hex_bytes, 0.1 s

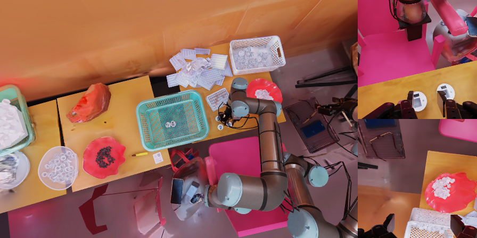R 688 938 227, -16 88 45, -94 0 -34, 87. L 294 1196 162, 1 86 -51, -100 0 -1, 42. Camera 1249, 0 99 16, 100 0 0

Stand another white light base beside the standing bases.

8008008008008008000058988F37237B27AA90F868
